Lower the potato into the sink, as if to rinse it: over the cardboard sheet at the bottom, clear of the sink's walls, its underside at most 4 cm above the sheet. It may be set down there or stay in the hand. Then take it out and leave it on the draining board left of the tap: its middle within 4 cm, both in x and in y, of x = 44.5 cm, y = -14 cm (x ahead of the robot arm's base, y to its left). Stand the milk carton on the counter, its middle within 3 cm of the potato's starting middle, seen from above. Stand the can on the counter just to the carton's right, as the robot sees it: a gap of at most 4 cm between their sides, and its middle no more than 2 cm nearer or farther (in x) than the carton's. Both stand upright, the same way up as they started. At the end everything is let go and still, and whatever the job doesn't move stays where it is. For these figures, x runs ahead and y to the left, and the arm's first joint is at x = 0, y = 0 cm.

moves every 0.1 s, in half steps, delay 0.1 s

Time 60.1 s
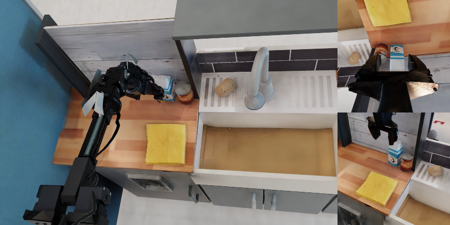C561 R447663341507596527403500524052

hold
hold
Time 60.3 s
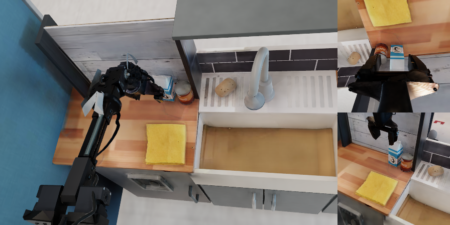C561 R447663341507596527403500524052

hold
hold
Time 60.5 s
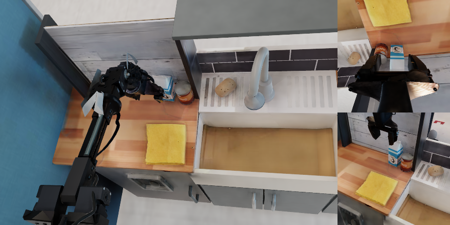C561 R446663341507596527403500524052

hold
hold
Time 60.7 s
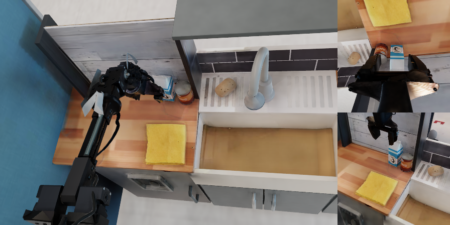C561 R446663341507596527403500524052

hold
hold
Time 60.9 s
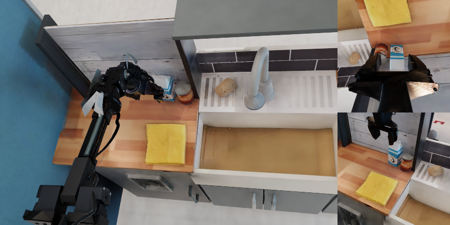C561 R446663341507596527403500524052

hold
hold
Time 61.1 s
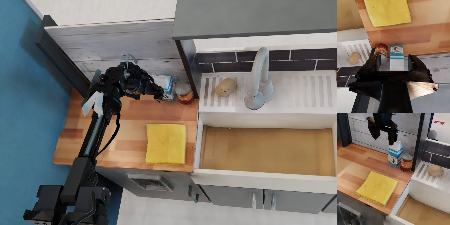C561 R446663341507596527403500524052

done
